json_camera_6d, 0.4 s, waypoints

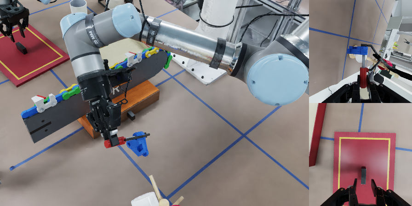R -593 -286 1289, -7 66 75, -68 52 -52, 45. L -107 96 747, 29 96 0, 63 -19 -75, 20. Camera 904, 7 -66 -75
{"right": {"position": [-0.593, -0.286, 1.289], "rotation": [0.729, 0.545, -0.415, -0.682, 0.519, -0.516], "gripper": 0.045}, "left": {"position": [-0.107, 0.096, 0.747], "rotation": [0.715, -0.222, 0.663, 0.635, -0.193, -0.748], "gripper": 0.020}}

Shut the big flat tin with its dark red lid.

{"right": {"position": [-0.593, -0.286, 1.289], "rotation": [0.729, 0.544, -0.416, -0.682, 0.519, -0.516], "gripper": 0.045}, "left": {"position": [-0.081, 0.157, 0.682], "rotation": [0.881, -0.429, 0.201, 0.042, -0.351, -0.935], "gripper": 0.000}}
